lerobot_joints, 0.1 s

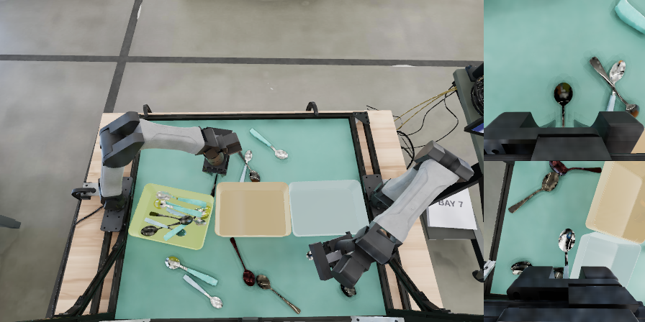R joints 42 91 68 -62 15 29, -171 -271 114, 11 24 -96, 95 27 18, 11. L joints 23 115 75 -43 -11 -61, 110 116 24, 21 -5 -98, -18 -98 1, 37. Camera -297 19 1019, 42 0 -91, -1 -100 -1
{"right_j1.pos": 42.0, "right_j2.pos": 91.1, "right_j3.pos": 68.5, "right_j4.pos": -62.5, "right_j5.pos": 14.5, "right_j6.pos": 28.8, "right_grip.pos": 14, "left_j1.pos": 22.8, "left_j2.pos": 115.5, "left_j3.pos": 75.2, "left_j4.pos": -43.2, "left_j5.pos": -10.5, "left_j6.pos": -60.6, "left_grip.pos": 50}

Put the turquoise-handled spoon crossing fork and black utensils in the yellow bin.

{"right_j1.pos": 35.4, "right_j2.pos": 95.2, "right_j3.pos": 73.4, "right_j4.pos": -61.1, "right_j5.pos": 12.9, "right_j6.pos": 21.7, "right_grip.pos": 0, "left_j1.pos": 23.1, "left_j2.pos": 116.4, "left_j3.pos": 74.5, "left_j4.pos": -42.1, "left_j5.pos": -10.1, "left_j6.pos": -59.8, "left_grip.pos": 50}
